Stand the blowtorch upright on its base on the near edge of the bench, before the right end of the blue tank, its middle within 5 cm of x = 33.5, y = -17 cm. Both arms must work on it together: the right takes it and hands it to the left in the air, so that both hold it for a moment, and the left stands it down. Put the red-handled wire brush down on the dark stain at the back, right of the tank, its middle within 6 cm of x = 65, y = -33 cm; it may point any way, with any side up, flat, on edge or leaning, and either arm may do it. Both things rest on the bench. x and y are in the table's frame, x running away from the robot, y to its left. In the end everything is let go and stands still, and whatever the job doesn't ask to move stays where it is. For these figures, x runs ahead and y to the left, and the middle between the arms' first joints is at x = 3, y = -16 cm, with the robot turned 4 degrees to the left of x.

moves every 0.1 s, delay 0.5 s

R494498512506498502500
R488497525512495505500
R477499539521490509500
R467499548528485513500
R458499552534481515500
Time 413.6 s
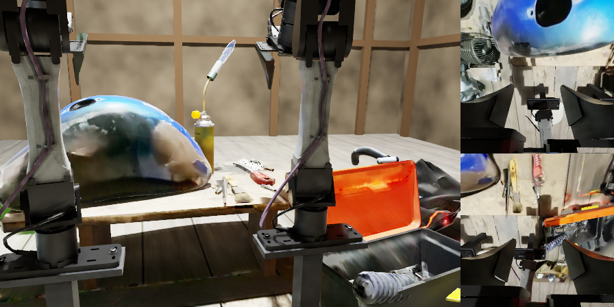C513 R535508485491590544597499523087 L400505457489587548598500522087

R452495556539478516500
R450493556540477517500
R450492556541477517500
R450489554542477517500
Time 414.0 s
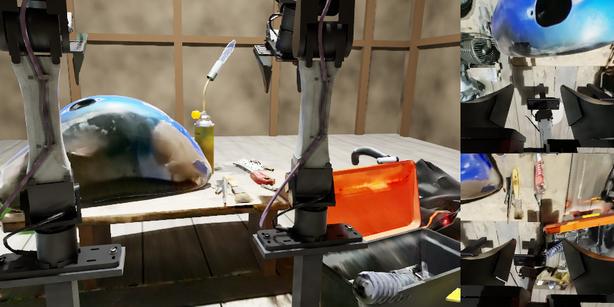C513 R531514493482584551596503529087 L400505457489587548598500522087

R450486551543476517500
R450483548543476517500
R452485547542477517500
R455496542535479515500
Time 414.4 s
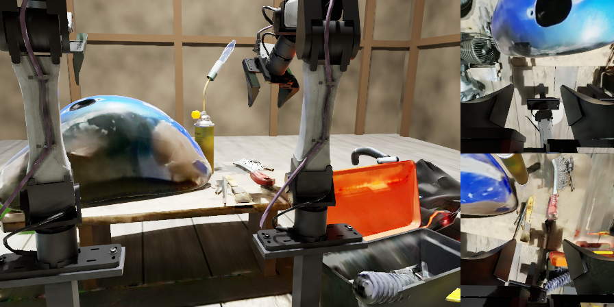C513 R519525506460565565589509546087 L400505457489587548598500522087

R458503536530480514500
R465503528524484512500
R471503522519487511500
R479502513513491508500
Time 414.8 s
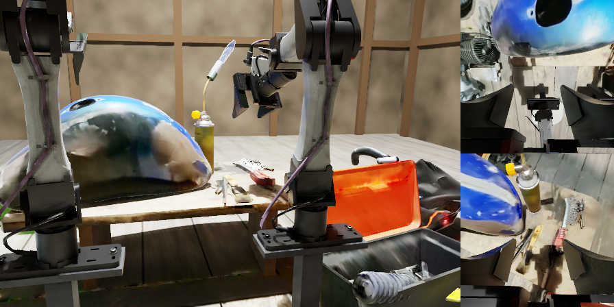C513 R507532518440538570577505564087 L400505457489587548598500522087

R485503508507493505500
R489498502505495503500
R491494500505496503500
R492491500505496502500
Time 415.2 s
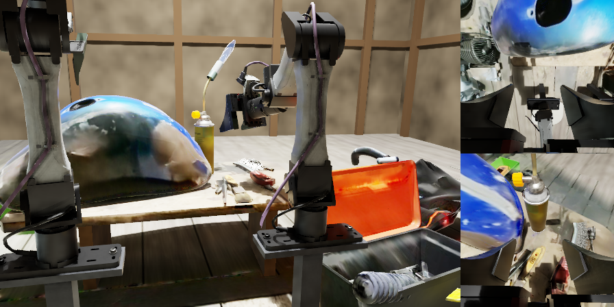C513 R499542526429524566569503572087 L400505457489587548598500522087

R492493499504497502500
R493495499503497502500
R493495499502497502500
R495497499502498502500
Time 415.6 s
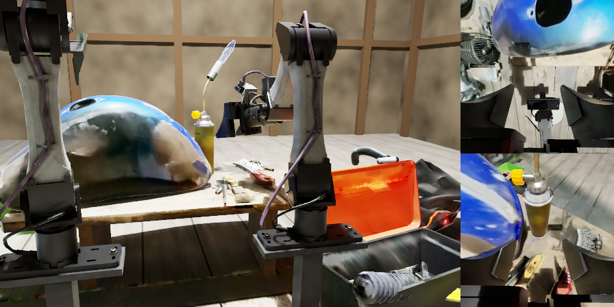C513 R497544528427520565567503575087 L400505457489587548598500522087

R497498499
R498499499
hold
hold
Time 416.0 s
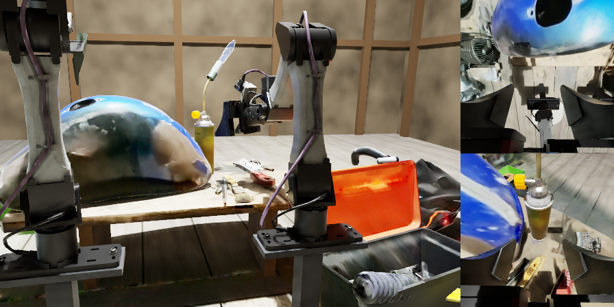C513 R496543528425517564565501576087 L400505457489587548598500522087

hold
hold
hold
hold
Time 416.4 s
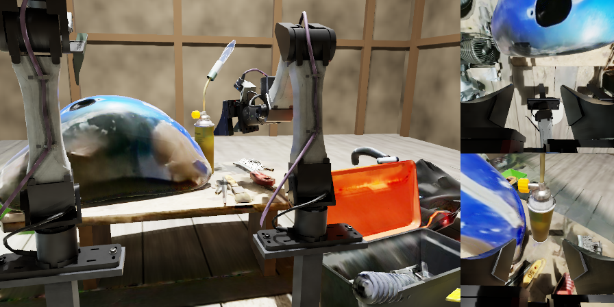C513 R495542528424515564565501576087 L400505457489587548598500522087

R498502505
R496502509500502499500
R489505518
R483502528501503500500
R476499537502504500500
R473497540503504500500
R473495538503504500500
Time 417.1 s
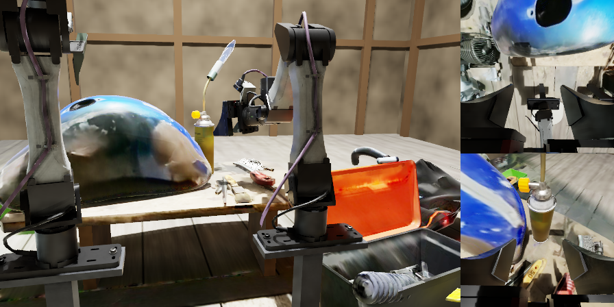C513 R494544528424517563564503577087 L400505457489587548598500522087

R475494535503504500500
R481493530503504500500
R485494526502504500500
R491494520502504500500
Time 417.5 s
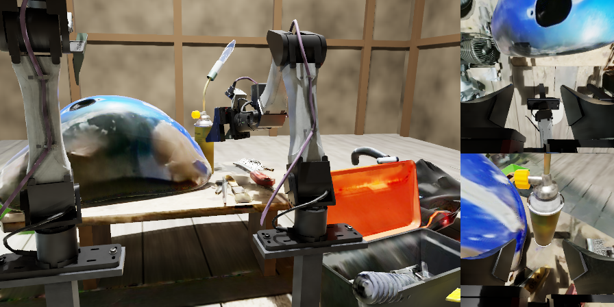C513 R486549534423519561562504578087 L400505457489587548598500522087

R493496515501503500500
R496496510
R497496508
R498496507
